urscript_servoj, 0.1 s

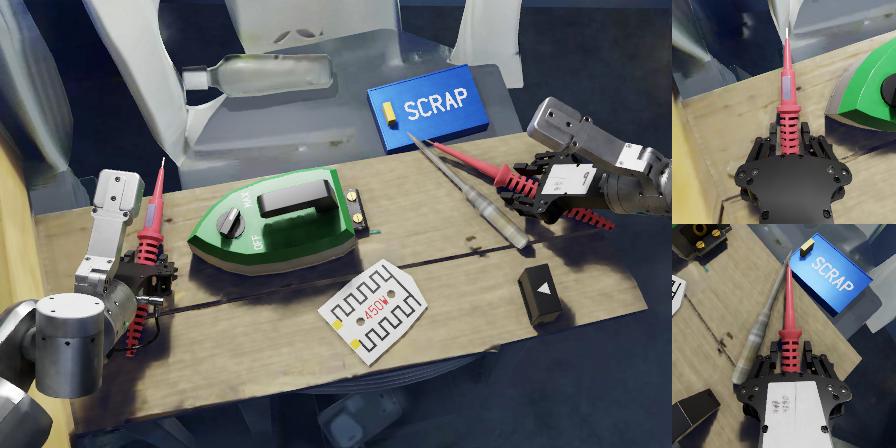R joints 77 64 -113 -89 66 9 20, 475 -238 78, 44 53 -72, 78 -63 0, 34. L joints -49 58 74 -103 -90 37 29, 477 212 81, 53 -19 -82, -34 -94 0, 31. Camera 124 68 1119, 32 -7 -95, -22 -97 0
servoj([1.3408, 1.1255, -1.9651, -1.5453, 1.1545, 0.1545, 0.3444]) # right
rq_move(132) # right
servoj([-0.8547, 1.0105, 1.2915, -1.8028, -1.5665, 0.6418, 0.5038]) # left
rq_move(141) # left

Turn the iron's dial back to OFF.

servoj([1.3777, 1.2034, -1.9637, -1.6024, 1.1258, 0.1759, 0.3861]) # right
rq_move(131) # right
servoj([-0.8693, 1.0639, 1.2694, -1.8845, -1.6131, 0.6722, 0.5325]) # left
